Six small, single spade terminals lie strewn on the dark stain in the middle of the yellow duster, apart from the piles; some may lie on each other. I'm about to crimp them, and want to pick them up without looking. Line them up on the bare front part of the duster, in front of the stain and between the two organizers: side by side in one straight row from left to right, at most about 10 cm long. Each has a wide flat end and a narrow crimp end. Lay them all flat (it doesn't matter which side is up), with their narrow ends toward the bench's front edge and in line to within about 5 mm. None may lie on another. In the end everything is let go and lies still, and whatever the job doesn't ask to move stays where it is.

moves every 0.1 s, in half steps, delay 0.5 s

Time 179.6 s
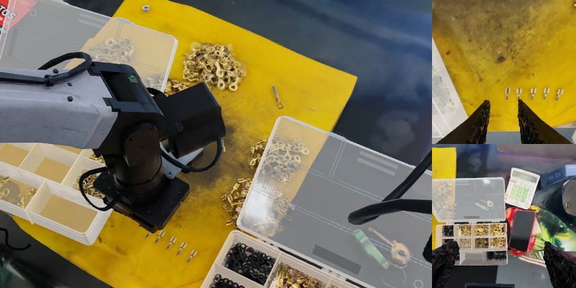C558 R557611292524588540586500448094 L477678333499600500578501438032

L544488560497544499500
L543486561498546501500
L541488558498542501500
L537488555498542501500
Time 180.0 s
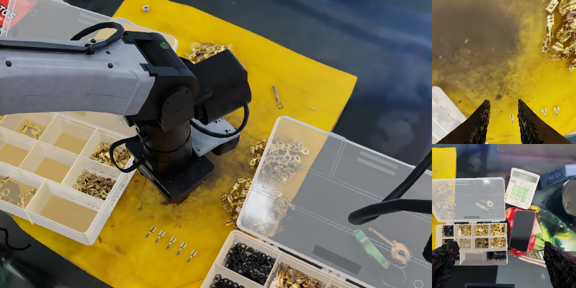C558 R557611292524588540586500448094 L485678344499600500561501421032

L530488547496542502500
L532488546496540502500
L521488530498530501500
L509500520496532502500
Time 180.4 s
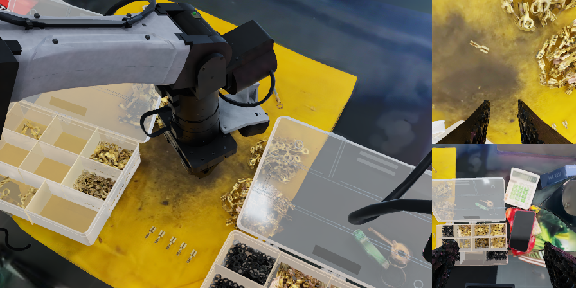C558 R557611292524588540586500448094 L494678354500600501544501410032

L501508515495534503500
L506514519496536502500
L505510513496528502500
L504508507497530499500
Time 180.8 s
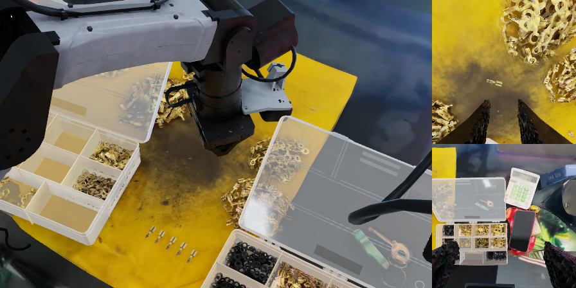C558 R557611292524588540586500448094 L500678362500600501528501404032

L505506504497534499500
L505508504499538498500
L505512504499530498500
L505514504499520498500
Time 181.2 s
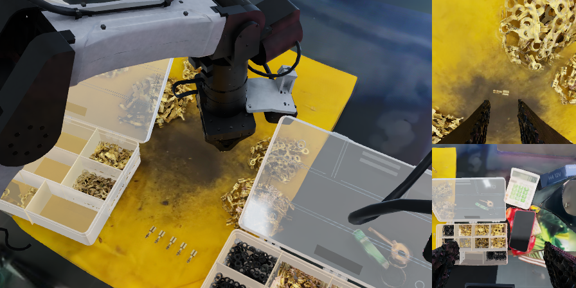C558 R557611292524588540586500448094 L500681364498600500514500401032

L505516504499512498500
L504518503499508498500
L504516503
L504512503
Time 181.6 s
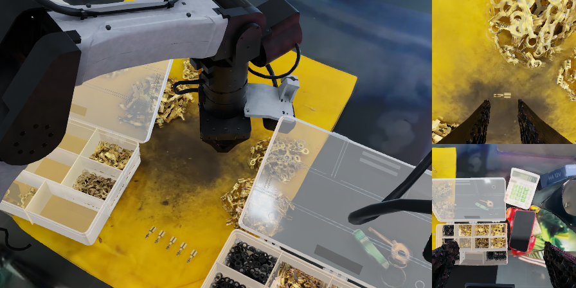C558 R557611292524588540586500448094 L500681364497600500500500400032

L504510503
L504510503
L504510503
L504508503
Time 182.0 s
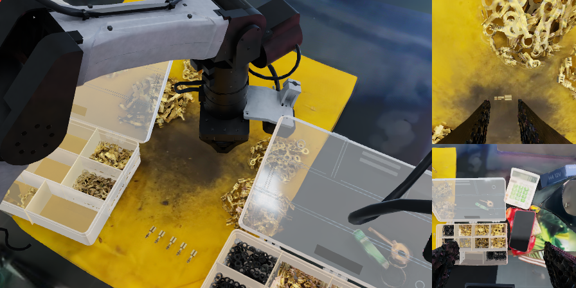C558 R557611292524588540586500448094 L500682364498600500496500400032

L501506502
hold
hold
hold
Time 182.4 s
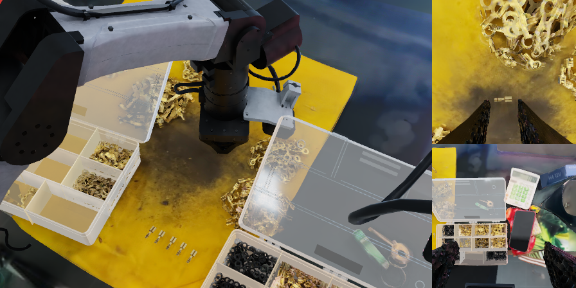C558 R557611292524588540586500448094 L500683364498600500495500400032

hold
L497510499496500502500
L495520498496500505500
L495522496496500505500
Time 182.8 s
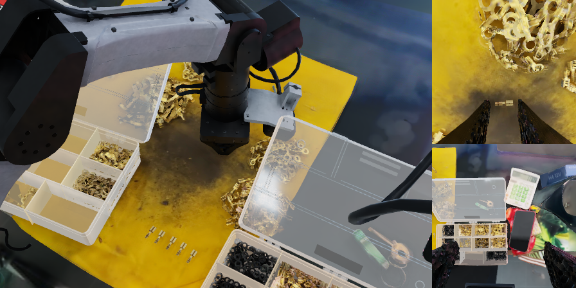C558 R557611292524588540586500448094 L501684364498600500494500400032

L497518495
L495518496
L495518496
L495518496496500505483
L497518495496500505483
L497518495496500505491
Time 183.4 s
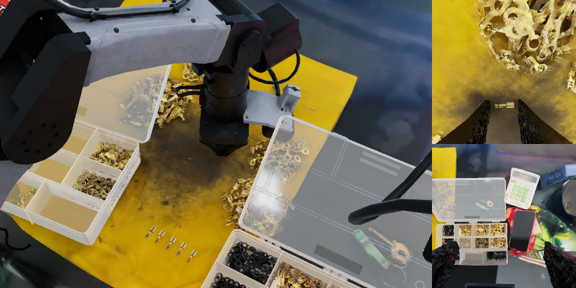C558 R557611292524588540586500448094 L500685364497600500494499400032

L497516495
L495516496
L497516495
L501492497499500498506
L505470502503500494500
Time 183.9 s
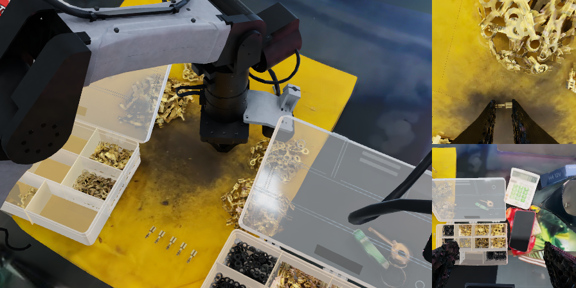C558 R557611292524588540586500448094 L500685364497600500494499400020

L503458501503500496500
L502444499501500497500
L502446499
L503448501
L503454501
L503456501
L505456502
L505456502
L505460502
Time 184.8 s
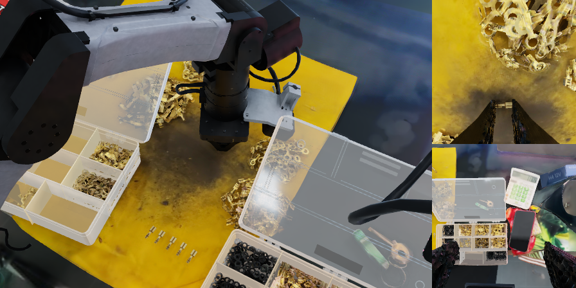C558 R557611292524588540586500448094 L500684364497600499494499400020

L504468500
L503472501
L505474502
L505478502
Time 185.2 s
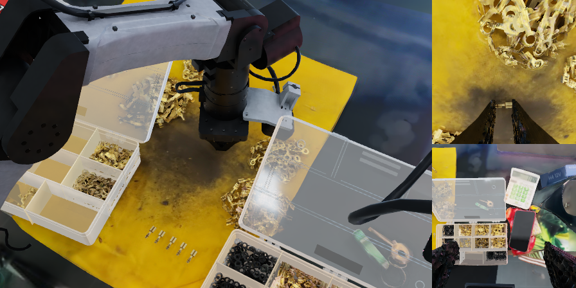C558 R557611292524588540586500448094 L500683364496600499494499400020

L505486502
L507492501
L504500500
L504502500
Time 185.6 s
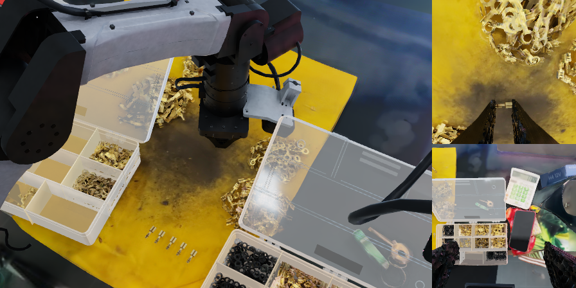C558 R557611292524588540586500448094 L500680364496600499494499400020

L504504498
L504504498
L504502498
L502502499
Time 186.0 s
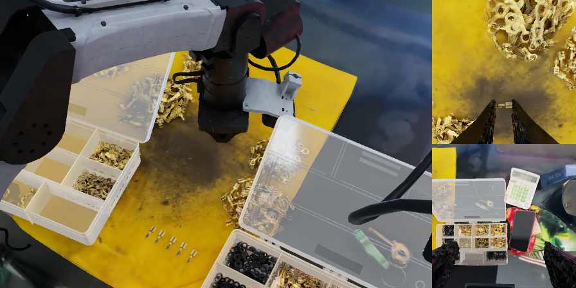C558 R557611292524588540586500448094 L500678365498600500494500400020

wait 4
L502502499500456500500
L502502499500412500500
L500502500500374500500
L499502503501354502500
L499502503501346502500
L499502503501340502500
L496504502501338502500
L496504502499336503500
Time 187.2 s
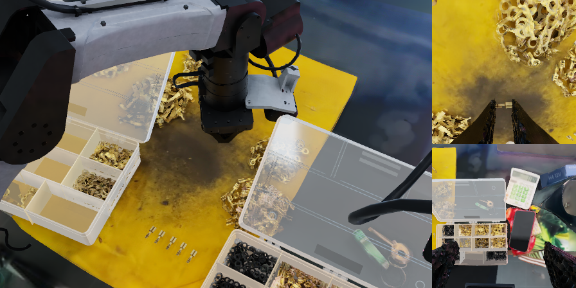C558 R557611292524588540586500448094 L500678364499600499523499403020

L483480489502364504500
L469456473502390504500
L446456452502416504500
L429468437501430506500
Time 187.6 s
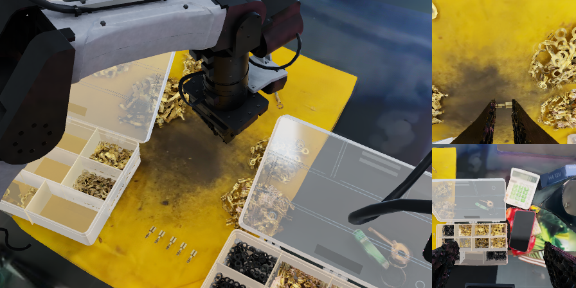C558 R557611292524588540586500448094 L501678364499600498582499442020

L434492438498446508500
L445512441499452507500
L448522442502452504500
L450522446502456504500
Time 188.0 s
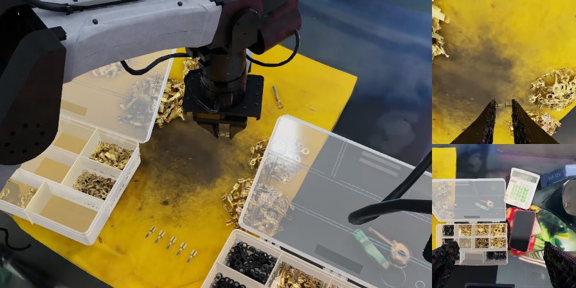C558 R557611292524588540586500448094 L499672362502600499600498497020

L451512447505456502500
L453510448507454501500
L452514451504458503500
L449516448505454504500
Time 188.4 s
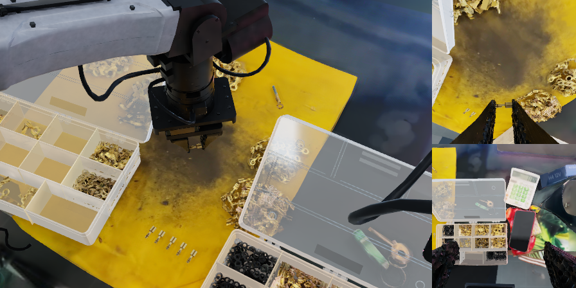C558 R557611292524588540586500448094 L488670351500600497598501521020

L446518447505450504500
L454520457503458505500
L464532467503454505500
L472548479503450505500
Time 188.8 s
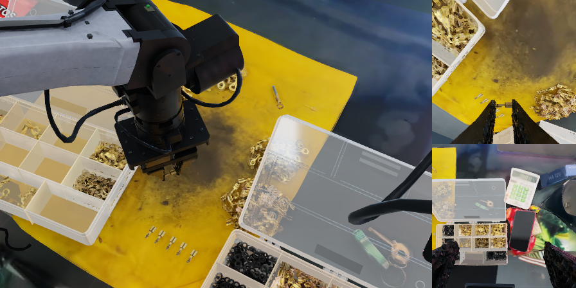C558 R557611292524588540586500448094 L480669341501600497592500540020

L475548484502460508500
L484550491503462505500
L494546501505464504500
L493550499505464504500
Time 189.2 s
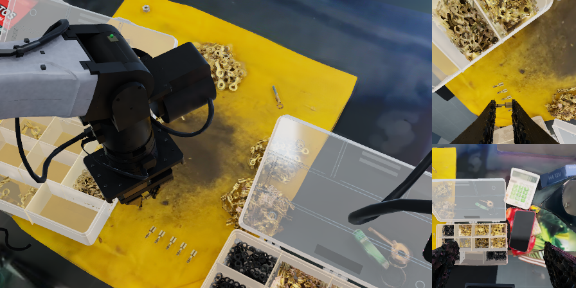C558 R557611292524588540586500448094 L474669334503600498582499557020

L491548500503470505500
L488548500502478508500
L487548498500486509500
L485550497501492511500
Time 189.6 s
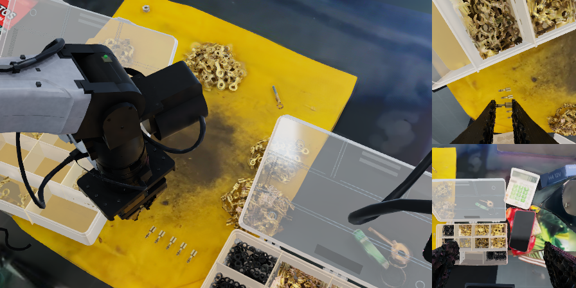C558 R557611292524588540586500448094 L472674332502600498570500571020

L481552494500494512500
L481552494499496514500
L481552494499498514500
L481546494499498514500
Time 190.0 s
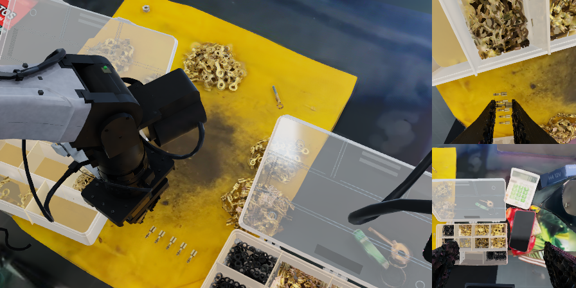C558 R557611292524588540586500448094 L473677333505600499562497579020

L478542494501498513500
L477538492499498514500
L476536493499498514500
L476536493499498514500
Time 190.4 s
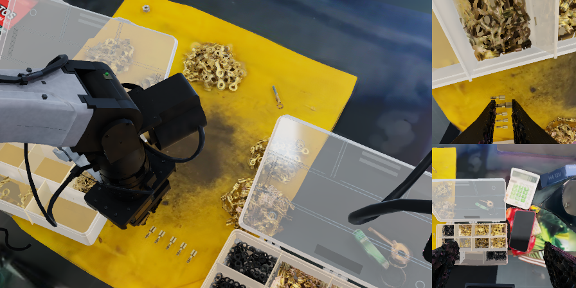C558 R557611292524588540586500448094 L474679333506600499561497579020

L476536493499498514500
L478530494500498512500
L486516499502498508500
L494506506505498504500
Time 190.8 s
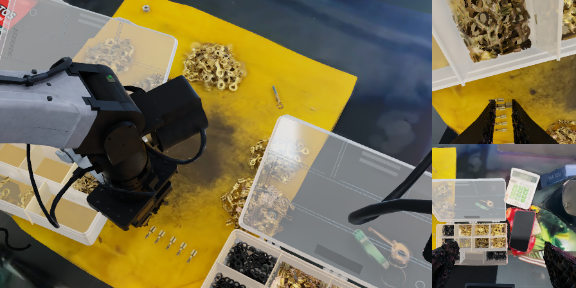C558 R557611292524588540586500448094 L474680333506600500561497579020

L497502506
L496502505
hold
hold
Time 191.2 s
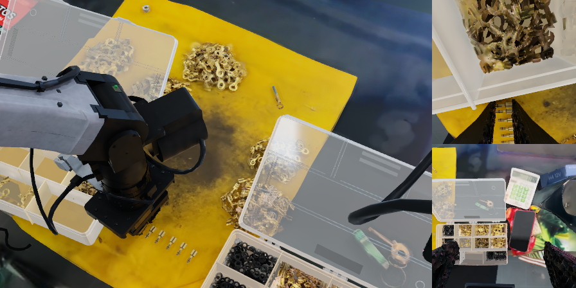C558 R557611292524588540586500448094 L471684331501600497560501580020

hold
hold
hold
L499500498498500501514
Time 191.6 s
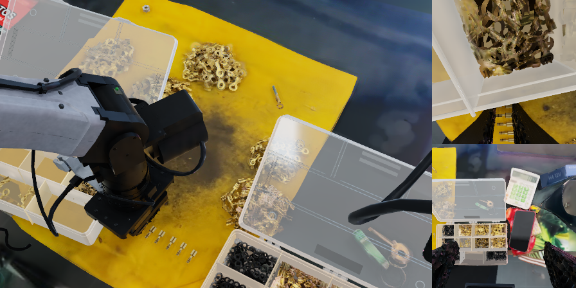C558 R557611292524588540586500448094 L471684332500600499560500580020

L500500500500500500508
hold
hold
hold
hold
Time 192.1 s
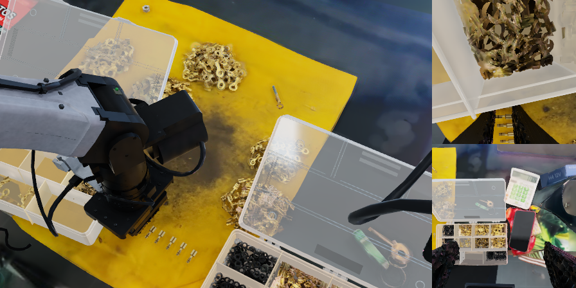C558 R557611292524588540586500448094 L471684332500600499560500580024

hold
L505484502502500495500
L509470504506500490500
L505446502502502495500
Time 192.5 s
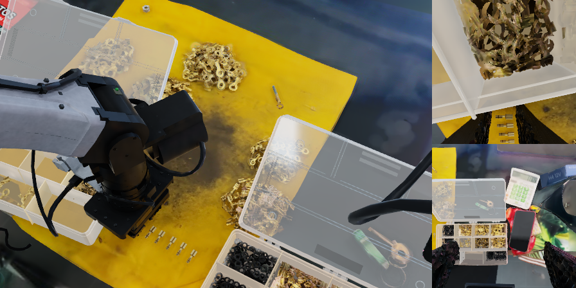C558 R557611292524588540586500448094 L471684332500600499560500580028

L499422498498502501500
L499390498
L500366500
L494392494
L484430488
L480466484
L484476488
L493476492
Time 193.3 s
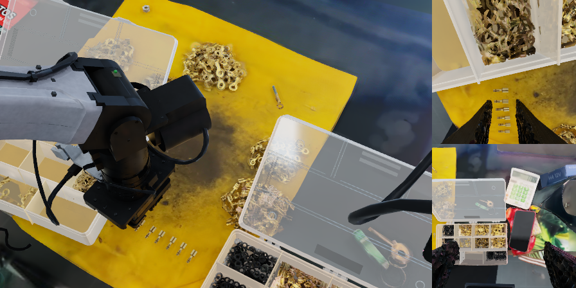C558 R557611292524588540586500448094 L473674334500600500560500580028

L497476495
L501476497
L504478500
L504486500
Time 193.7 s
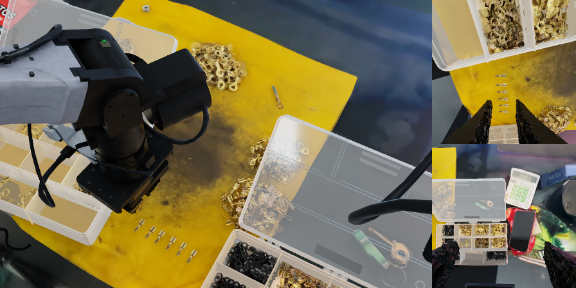C558 R557611292524588540586500448094 L471668333499600499560501580028

L504496498
hold
hold
hold
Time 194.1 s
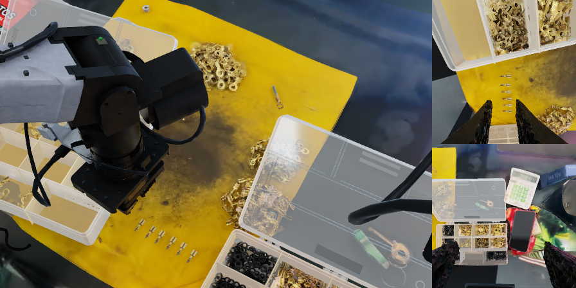C558 R557611292524588540586500448094 L470666332499600499560501580028

hold
hold
hold
hold
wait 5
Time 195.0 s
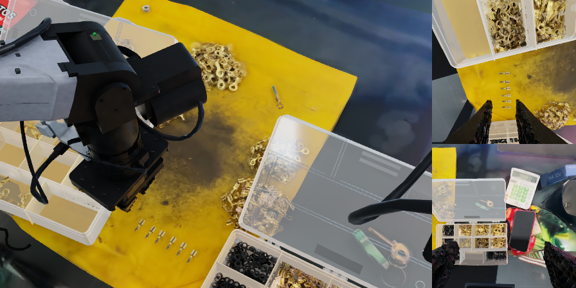C558 R557611292524588540586500448094 L471665332499600499560501580028

hold
hold
hold
hold
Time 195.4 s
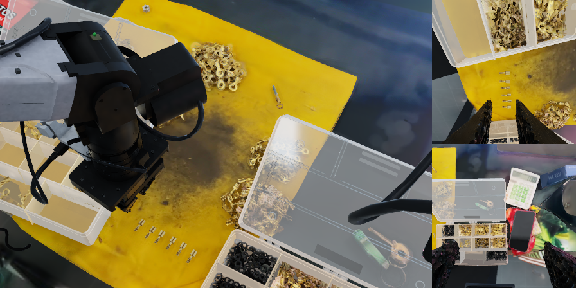C558 R557611292524588540586500448094 L471665332500600499560501580028

done
